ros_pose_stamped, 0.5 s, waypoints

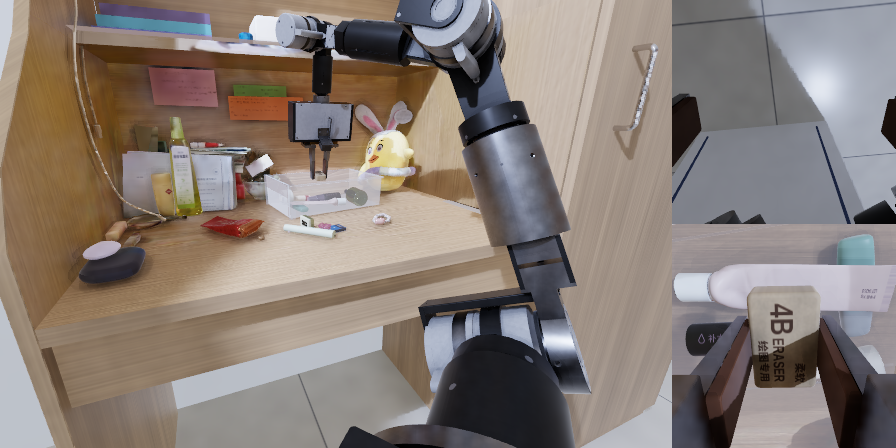R 514 -710 94, 13 -9 -99, 63 78 1, 24. L 328 266 -100, 0 6 -100, -71 70 4, 74. Base. Head -62 17. Camera 92 -40 215, 46 -83 -31, -87 -49 -1
right_pose: {position: {x: 0.5142, y: -0.7096, z: 0.0941}, orientation: {x: 0.333, y: 0.940, z: -0.023, w: 0.076}}
right_gripper: {position: 0.0243}
left_pose: {position: {x: 0.3275, y: 0.2657, z: -0.0998}, orientation: {x: -0.385, y: 0.923, z: 0.025, w: 0.013}}
left_gripper: {position: 0.0740}
base: {forward: 0.0000, left: 0.0000, turn_left: 0.000}
head: {pan: -1.081, tilt: 0.299}

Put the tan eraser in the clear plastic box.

right_pose: {position: {x: 0.5142, y: -0.7098, z: 0.0683}, orientation: {x: 0.334, y: 0.939, z: -0.023, w: 0.075}}
right_gripper: {position: 0.0172}
left_pose: {position: {x: 0.3279, y: 0.2660, z: -0.0997}, orientation: {x: -0.385, y: 0.923, z: 0.024, w: 0.013}}
head: {pan: -1.078, tilt: 0.299}
